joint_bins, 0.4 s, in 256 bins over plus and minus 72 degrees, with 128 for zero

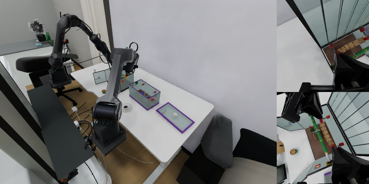R joints 35 146 -115 30 39 -52, 428 108 135, 15 52 -84, 94 -34 -4, 9. L joints 0 118 -59 -46 15 68, 425 245 131, 41 -21 -89, -46 -89 0, 10. Camera -149 -625 653, 55 57 -61, 72 -69 0

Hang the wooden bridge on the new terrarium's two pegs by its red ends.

128 128 128 128 128 127 0 128 128 128 128 128 128 0
